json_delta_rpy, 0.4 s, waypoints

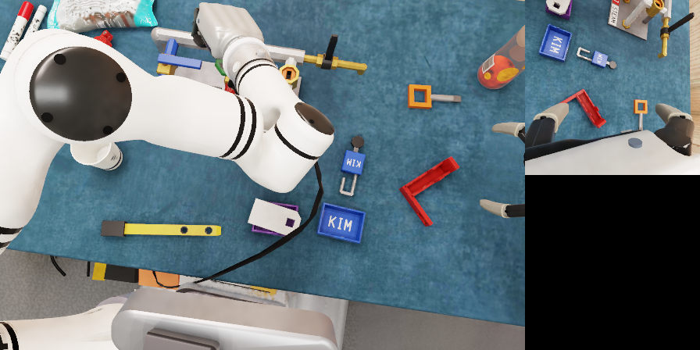R 305 -349 240, 30 53 -79, 90 11 41, 95, tips -2 43 126, -2 154 133, -9 86 77, -27 85 72, -46 91 69. L 443 57 177, -5 15 -99, 94 35 0, 74, tips -2 51 136, -2 143 144, 10 86 85, 28 87 81, 46 93 78. Camera 127 -52 755, 22 4 -97, 15 -99 -1

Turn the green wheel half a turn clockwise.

{"left": {"position": {"x": -0.2, "y": 0.3, "z": -0.5}, "rotation": {"roll": 0.0, "pitch": 0.5, "yaw": 0.4}, "grip": 0.36, "thumb": {"thumb_x": 0.3, "thumb_y": 8.8, "thumb_z": 0.0}, "index": {"index_x": 0.9, "index_y": -8.9, "index_z": -0.3}}}
